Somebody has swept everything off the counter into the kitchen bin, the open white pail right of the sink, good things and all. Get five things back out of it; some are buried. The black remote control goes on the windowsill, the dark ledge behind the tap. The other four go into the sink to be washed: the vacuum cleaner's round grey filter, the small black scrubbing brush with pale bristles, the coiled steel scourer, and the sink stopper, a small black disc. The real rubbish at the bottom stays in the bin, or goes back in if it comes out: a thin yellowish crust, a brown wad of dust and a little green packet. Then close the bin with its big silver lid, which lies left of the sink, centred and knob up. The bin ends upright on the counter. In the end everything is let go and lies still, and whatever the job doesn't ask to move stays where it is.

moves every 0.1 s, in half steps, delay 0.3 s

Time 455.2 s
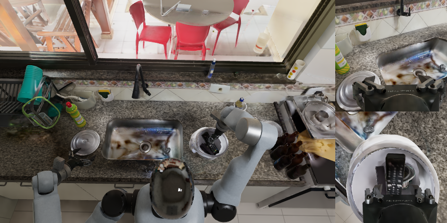C556 R576795393487599496575513565065e583654335 L393778372529556578592505462102e395746229

R494514497
R496514496
R496514498e514508505
R496514498e514508505
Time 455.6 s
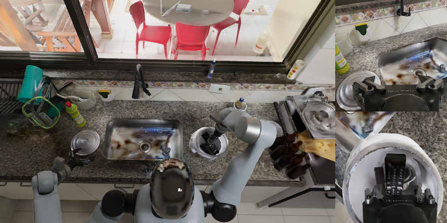C556 R575799393487599496575513565065e584656337 L393778372529556578592505462102e395746229

R496512498
R496506498
R496502498
hold
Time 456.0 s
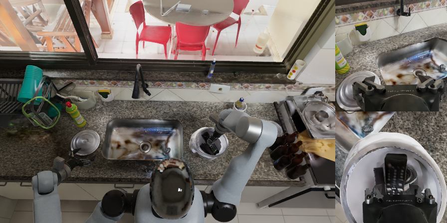C556 R575801393487599496575513565065e585657339 L393778372529556578592505462102e395746229

hold
R498500500500498500460
R498500500500498500460
R500500500500498500460
R500500500500500500460
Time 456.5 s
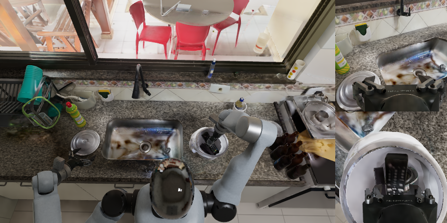C556 R575802393487599496575513565060e585658339 L393778372529556578592505462102e395746229

R500500500500500500460
R500500500500500500460
hold
hold
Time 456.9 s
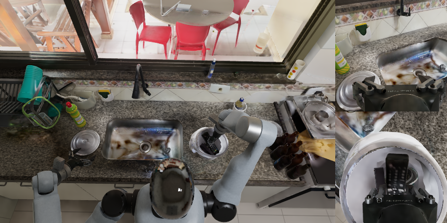C556 R575802393487599496575513565044e585658339 L393778372529556578592505462102e395746229

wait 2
R500488500
R500476500
R502444500
R502420500
R502400502
R504392502
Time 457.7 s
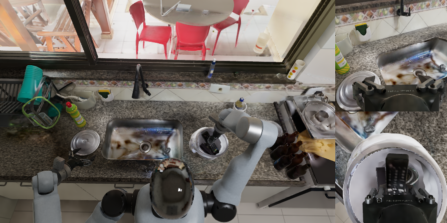C556 R574800393486599495574513566044e585657338 L393778372529556578592505462102e395746229

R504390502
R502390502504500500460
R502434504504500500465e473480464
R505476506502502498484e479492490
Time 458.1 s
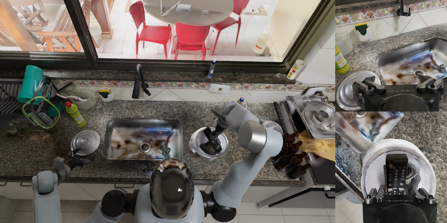C556 R574779391486599494574514566038e582649326 L393778372529556578592505462102e395746229

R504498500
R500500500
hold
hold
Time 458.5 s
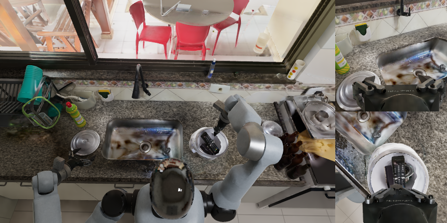C556 R574768391487599496574513566000e578646319 L393778372529556578592505462102e395746229

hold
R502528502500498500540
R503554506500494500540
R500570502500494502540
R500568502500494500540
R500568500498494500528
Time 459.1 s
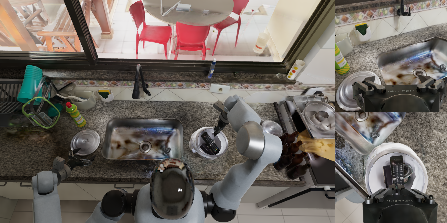C556 R575770392488599496574512566006e578646320 L393778372529556578592505462102e395746229

R498568502500494502516
R498542500500496502505
R495536494
R494538499
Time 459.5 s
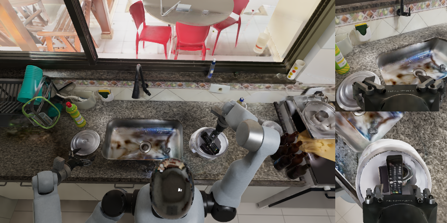C556 R576785394488599496571511569062e581650329 L393778372529556578592505462102e395746229

R493544495
R494526497
R494520497
R496520498e517512509
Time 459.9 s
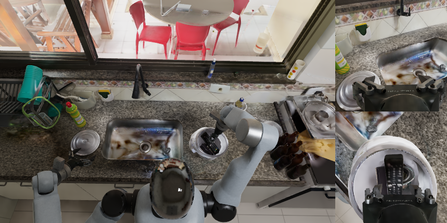C556 R575793393488599496570511570065e583653334 L393778372529556578592505462102e395746229

R496522496e519512510
R496518496
R496514498
R496512498
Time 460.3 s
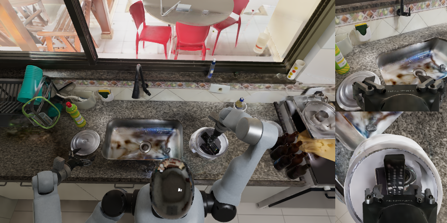C556 R575798393488599496570512570065e584655336 L393778372529556578592505462102e395746229

R496512498
R496514498
R496512498
R498506498
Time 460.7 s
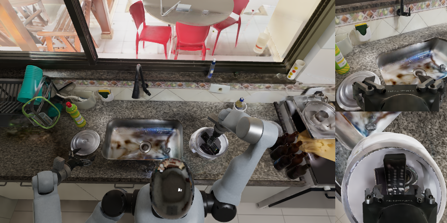C556 R574800393488599496570512570065e585657338 L393778372529556578592505462102e395746229

hold
hold
hold
R498500500500500500460
